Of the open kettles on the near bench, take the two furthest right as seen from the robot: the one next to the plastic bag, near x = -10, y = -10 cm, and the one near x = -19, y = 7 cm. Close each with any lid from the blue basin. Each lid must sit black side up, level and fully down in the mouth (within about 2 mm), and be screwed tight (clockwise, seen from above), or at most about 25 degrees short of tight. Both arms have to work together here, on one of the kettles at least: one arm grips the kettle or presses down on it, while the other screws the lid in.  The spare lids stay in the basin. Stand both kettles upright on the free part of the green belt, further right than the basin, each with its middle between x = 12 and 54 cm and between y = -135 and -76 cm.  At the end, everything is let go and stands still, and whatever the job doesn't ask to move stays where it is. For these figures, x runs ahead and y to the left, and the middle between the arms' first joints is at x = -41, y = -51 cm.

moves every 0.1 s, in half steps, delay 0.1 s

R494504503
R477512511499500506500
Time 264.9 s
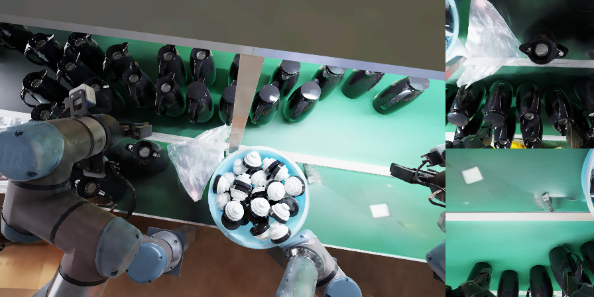C574 R621649279508589545402499518088 L438644309507588548401501513087

R449526526496500515500
R413544539494498525500
R374562548489498536500
R334580554482498543500
R297594549475498548500
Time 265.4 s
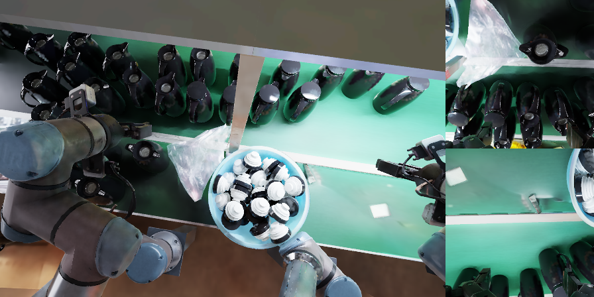C574 R612654283499590543402491517088 L438644309507588548401501513087

R263608536467500551500
R307586522471500538500
R288592504465500537500
R271598482458500534500
R243610458448500534500
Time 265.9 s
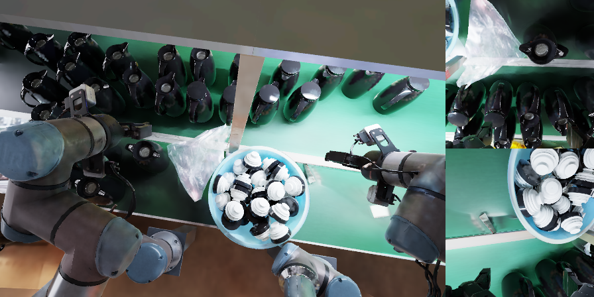C574 R581668289477593529406471520088 L438644309507588548401501513087

R294588459457500524500
R286592434453502521500
R287592411449502513500
R280598386445502510500
R328578403456500504500
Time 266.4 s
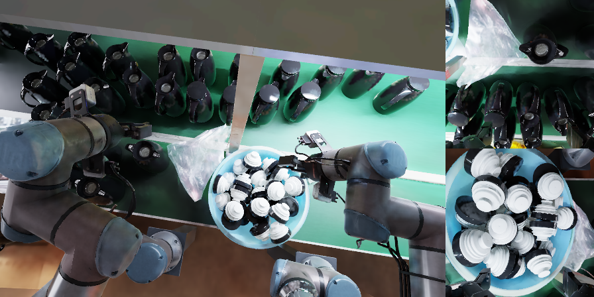C574 R548682281465593506411464529088 L438644309507588548401501513087

R337576392456500500500
R355570388457500496500
R366566384459500494500
R385558391465500493500
R414544411473500494500
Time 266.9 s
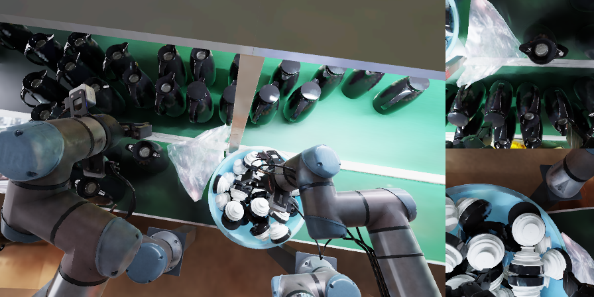C574 R523694265464592484411472536088 L438644309507588548401501513087

R445530439483500494500
R468518462490500497500
R483510480
R493504491
R495502497
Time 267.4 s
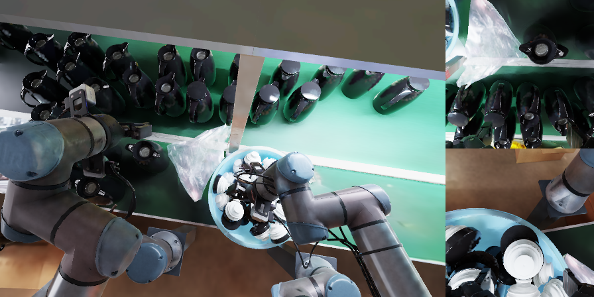C574 R514698256467591476411478539088 L438644309507588548401501513087

hold
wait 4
R500508498497514496495 L505496489499504494500
R495518495493528491495 L509494478498508488500
R493526493488540488491 L514490470495512482500
R493530491486548484491 L517488463495514480500
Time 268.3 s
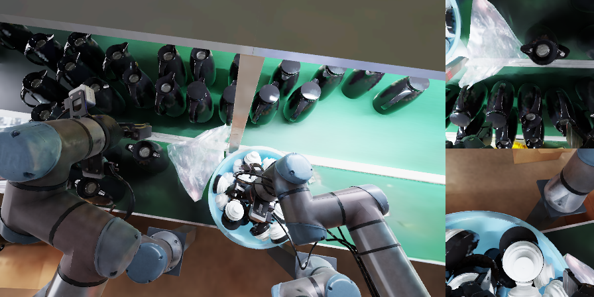C574 R513699255466591475412479543087 L438644308510588547401503515087

R491534491483552482489 L520488459495516479500
R491536491483554482491 L520486457495516477500
R491536491488542486493 L520484457497516476500
R491536491493528491495 L520484455497516476500
R490536489495516495500 L520484455497516476500
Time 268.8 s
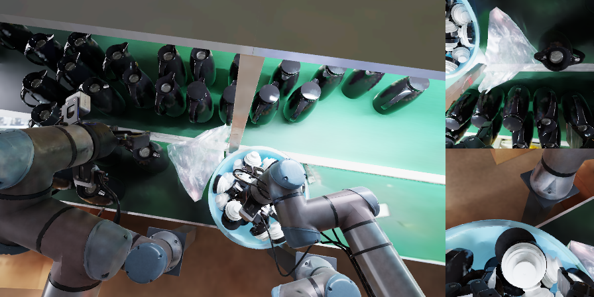C574 R512704254468592477425490565076 L441642302523587543404515522087

R488536490498508498500 L522484454495516477500
R489536492 L522486454495516477500
R489534492 L522486454495516477500
R491528493 L520486457495516477500
R493524493 L520484457495516477500
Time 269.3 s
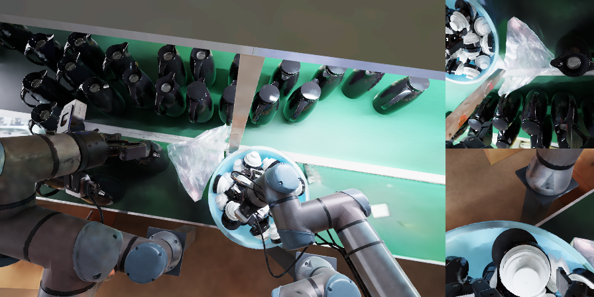C574 R510710253468592477428492569074 L444640295537584539408527530087

R495516497 L520484457495516477500
R497510496 L520484455495516477500
R498506498500500500466 L520484455497516476500
R500502500500500500466 L520484455497516476500
R500500500500500500466 L520484455497516476500
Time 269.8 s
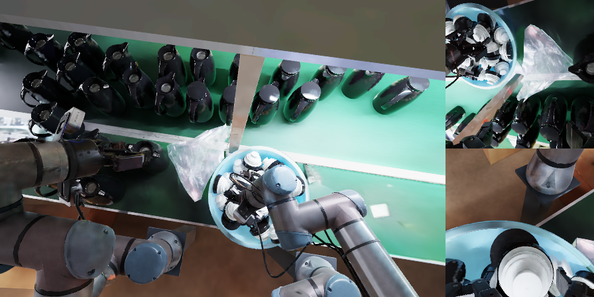C574 R510712252468592477428492569074 L447638289550580532415538536087

L520484455495516477500
R500500500500500500475 L520486455495516477500
R500498500500500500482 L520486457495516477500
R500498500500500500482 L516488467495512480500
R502490502500500500482 L516488469497512482500
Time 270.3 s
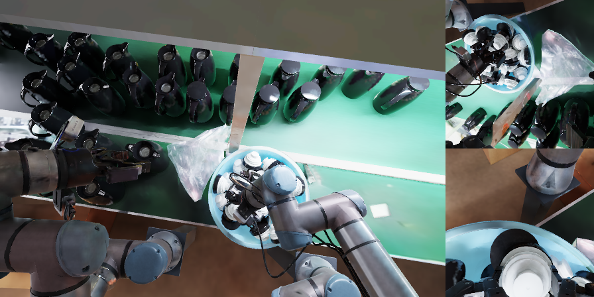C574 R510712252468592477428492569058 L450636282562574526424549542087

R502482502 L514488472497510482500
R503476504 L512488474498510484500
R503472506 L512490474496510484500
R505472505 L510490474496510486500
R505474505 L511490476496510486500
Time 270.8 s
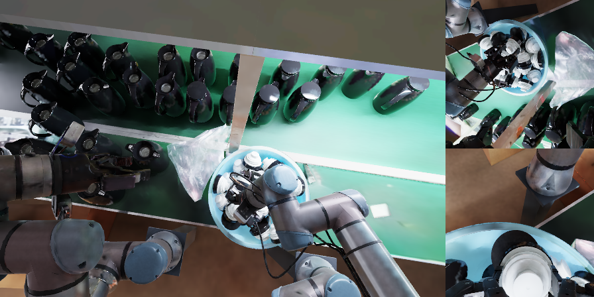C574 R510710252468592477428493569058 L453634277570569521431556545087

R505476503 L509490478498508488500
R505476503 L509492480499508490500
R503478504 L508492483499506490500
R503480504 L508494483499506490500
R503482504 L508494485499506492500
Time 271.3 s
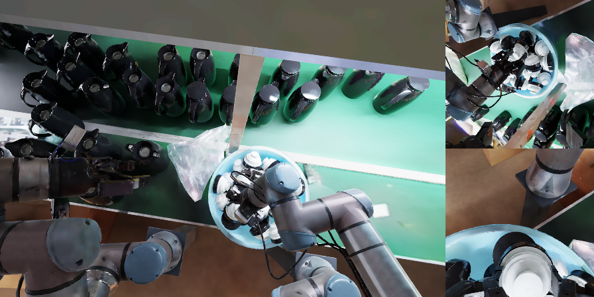C574 R510706252468592477428493569058 L454633274574565517436561548087

R503484504 L506494485499504492500
R503484504 L506494487499504492500
R503486504 L505496489499504494500
R503488504 L505496491499504494500
R503488504 L503496492
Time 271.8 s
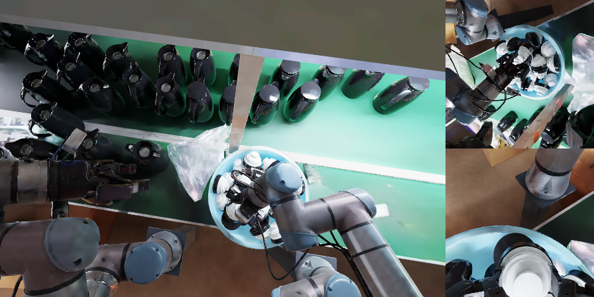C574 R510704252468592477428493569058 L455633272577562514440564549087

R503490504 L503496493497504496500
R503490504 L503496493
R503490504 L503496493499502496500
R503490504 L503496493499502496500
R503490504 L503496493499502494500
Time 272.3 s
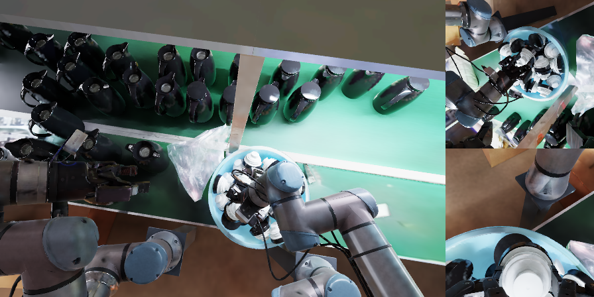C574 R511703253468592477428493569058 L455632271579560512442565549087

R503490504 L503496492
R503490504 L503496492499502494500
R503490504 L503496492
R503490504 L503496492499504496500
R503490504 L503498493
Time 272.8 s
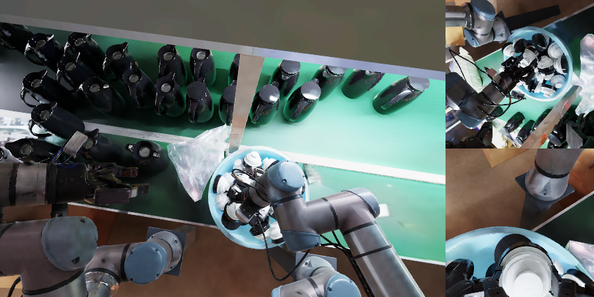C574 R511702253468592477428493569058 L456632270580558511444567550087

R502492502 L503498495
R502494502
R502496502
hold
hold
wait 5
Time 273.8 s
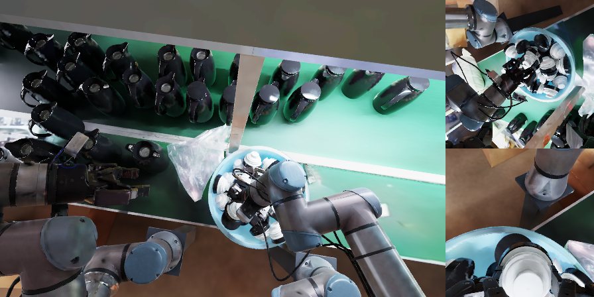C574 R511701253468592477428492569058 L456631269581558510446567550087

R496500501
R484500498499500504490
R467498497496498513490
R445496494495498521490
R424492491492498531490
R404484490490498542490
R387478486487498550490
R373466486486498559490
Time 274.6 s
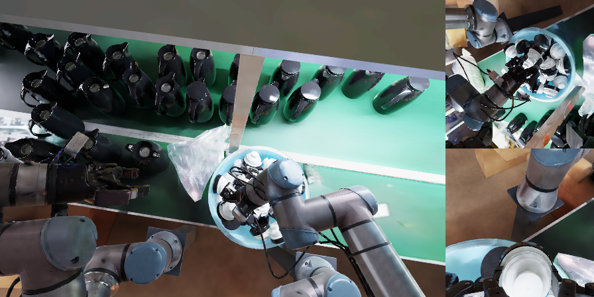C574 R503699253457587474429486569058 L456631269581558510446567550087

R363454487485498567490
R357440488484498573490
R355426493483500579490
R360412498482502583490
R367398503482504587490
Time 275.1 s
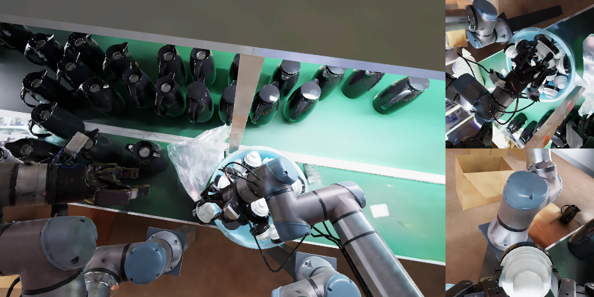C574 R482692251431565468437467571058 L456631269581558510446567550087

R380384511483506589490
R395374517483508589490
R413368525483510589490
R432364532483514589490
R451364539485516589490
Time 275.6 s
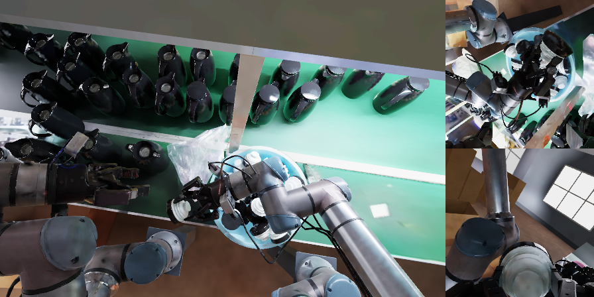C574 R464674253409524467459449576058 L456631269581558510446567550087

R470366547484518587490
R487372552486518583490
R504380554485520579490
R518392554484520573490
R528404553485518567490
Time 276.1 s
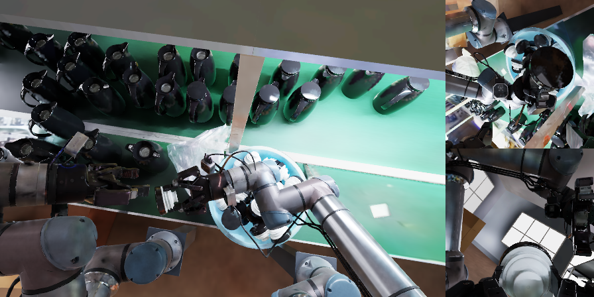C574 R460654260405479475491444582058 L456631269581558510446567550087

R536418551486518561490
R537432547487516552490
R536446541490514544490
R531460532491512536490
R523472523494510525490
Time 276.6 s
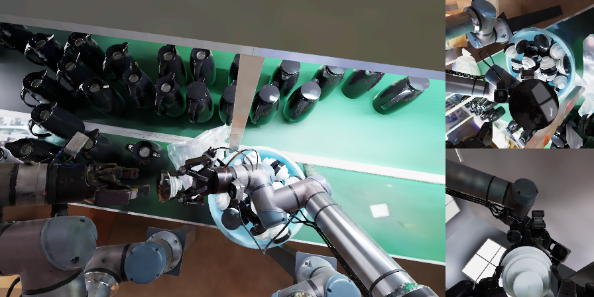C574 R464642268414450486515450586058 L456631269581558510446567550087

R516484514496506515490
R509492507497504508490
R505498503
hold
hold
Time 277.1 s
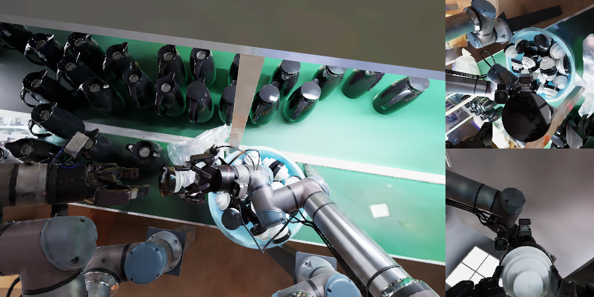C574 R467639270418443490522453586058 L456631269581558510446567550087

hold
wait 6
R496496499 L506504501
R490492497 L514510502
R484488498 L521514503
R482484499 L527518504
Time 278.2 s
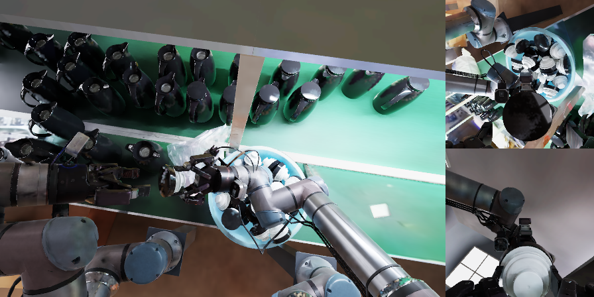C574 R466639270419443490522454586058 L457632269581558510446567550087

R479480497 L529520504
R479480497 L529520504
R484484498 L527518504
R488488500 L525518504
R494490499 L523516503
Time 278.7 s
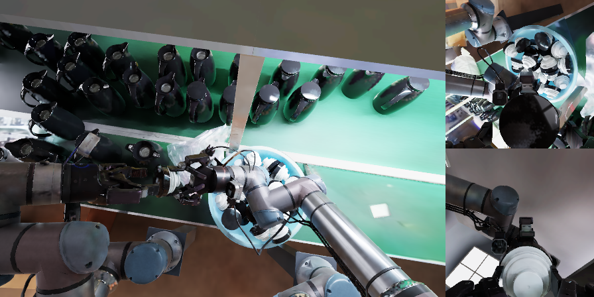C574 R464637270419443490522454586058 L461635270581558510446567550087

R496494501 L518514501
R498494500 L514510502
R500496500 L508506501
R500496500 L504502501500500500472
L502502500500500500472
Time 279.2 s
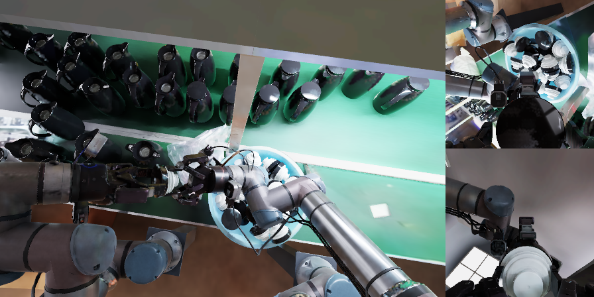C574 R463637270419443490522454586058 L463636270581558510446567550087

L500500500500500500472
hold
R500500500500500500514 L500500500500500500481
R500500500500500500506 L500500500500500500482
R500500500500500500526 L498500500500500500482
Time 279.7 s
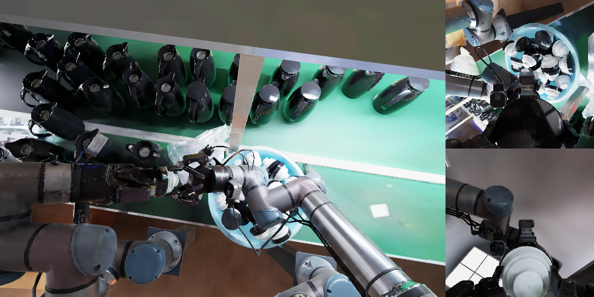C574 R463636270419443490522454586058 L464636270581557511446567550078

R500500500500500500526 L498500500500500500482
R500500500500500500529 L490494497
R500502500500500500519 L483488496
R500502500500500500516 L484486498
R502502500490492499500 L482484499
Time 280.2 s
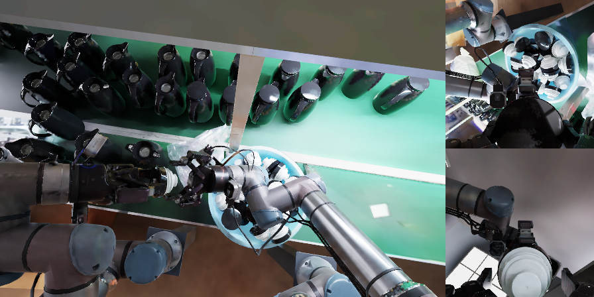C574 R463636270419443490522454586085 L463636270581558510446567550078

R502502500482486499500 L480482499
R502502500475482497500 L480484499
R502504502473480496500 L479484497
R502504502471480496500 L479484497
R502504502473482496500 L482484499
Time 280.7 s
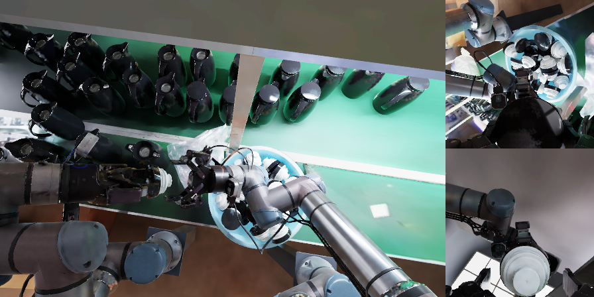C574 R463636270419442489516461591088 L460634270581558510446567550078

R500504502475484496500 L484486498
R500504502477484497500 L484486498
R500504502479486497500 L486488498
R502504500479486497500 L486488500
R502504500481488497500 L488490500
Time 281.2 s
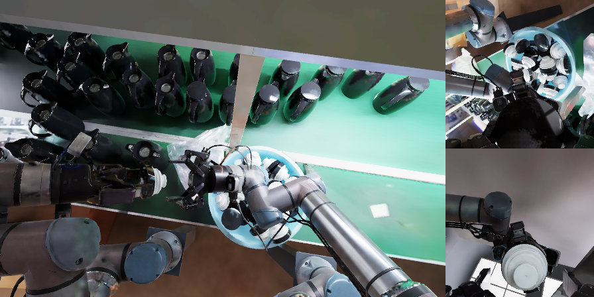C574 R463636270419443490507473596088 L457632269581558510446567550078

R502504502483488496500 L490490499
R502504502486490498500 L490490499
R500502502488492498500 L492492499
R500502500492494499500 L492492499
R500502502494496499500 L494492499
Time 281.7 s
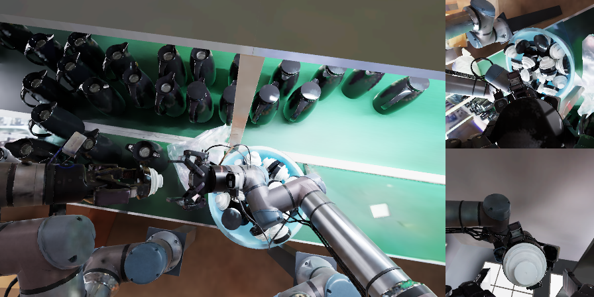C574 R463636270419443489501481598088 L455631269581558510446567550078

L494494501
L494494501
L494494501
L492494501
L492492499
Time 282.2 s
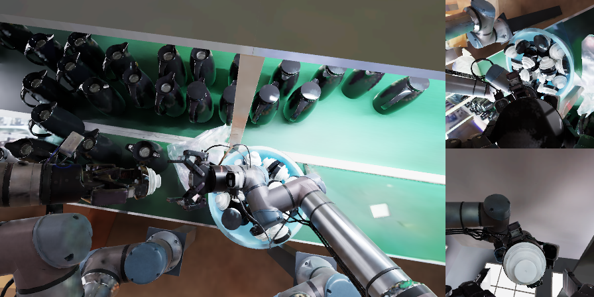C574 R463636270419443490499483599088 L455630269581558510446567550078

L492492499
L492492499
L494494499
L494494501
L496496501
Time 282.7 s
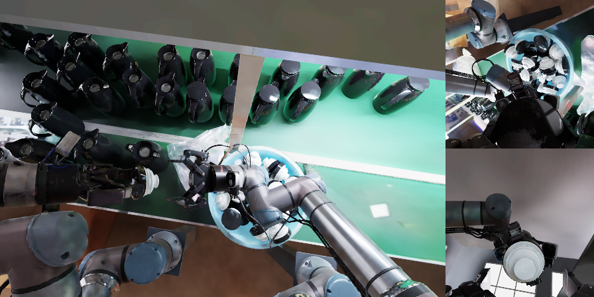C574 R463636270419443490499483599088 L453629269581558510446567550078

hold
hold
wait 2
L499506504496500503490
L492526513489498508490
L480556529478494517490
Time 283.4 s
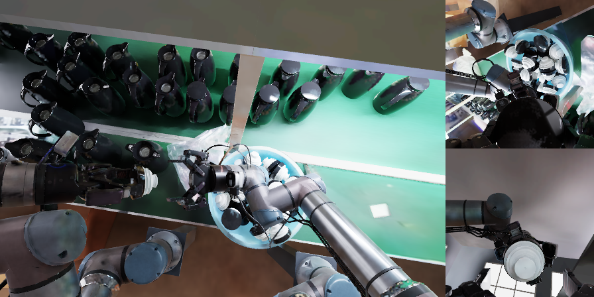C574 R463637270419443490500483599088 L453629269581558510446567550078

L466590547468490529490
L453626565458484542490
L437656584451476555490
L426678602449468566490
L416692615450460574490
